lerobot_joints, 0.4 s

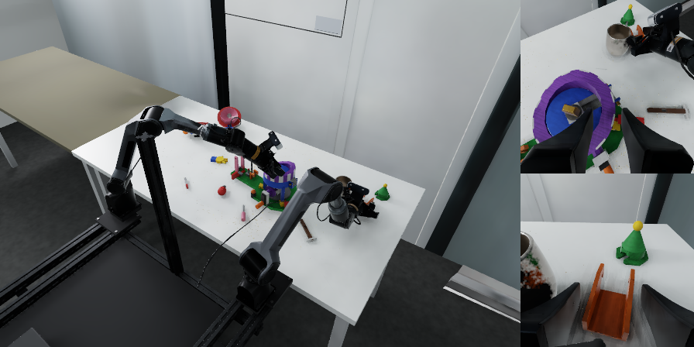R joints -13 139 -68 -16 -45 8, 557 -390 22, 94 -4 -35, -3 -100 2, 65. L joints -54 115 -91 30 27 -38, 369 -121 170, 57 -41 -71, -58 -81 0, 31. Camera -458 -636 948, 63 45 -63, 59 -81 1
{"right_j1.pos": -13.3, "right_j2.pos": 138.9, "right_j3.pos": -68.3, "right_j4.pos": -15.8, "right_j5.pos": -45.4, "right_j6.pos": 7.8, "right_grip.pos": 66, "left_j1.pos": -53.8, "left_j2.pos": 114.8, "left_j3.pos": -90.6, "left_j4.pos": 29.6, "left_j5.pos": 26.6, "left_j6.pos": -37.7, "left_grip.pos": 31}

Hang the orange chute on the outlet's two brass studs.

{"right_j1.pos": -13.3, "right_j2.pos": 139.8, "right_j3.pos": -69.3, "right_j4.pos": -16.0, "right_j5.pos": -44.9, "right_j6.pos": 8.2, "right_grip.pos": 29, "left_j1.pos": -53.8, "left_j2.pos": 114.8, "left_j3.pos": -90.6, "left_j4.pos": 29.6, "left_j5.pos": 26.6, "left_j6.pos": -37.7, "left_grip.pos": 31}
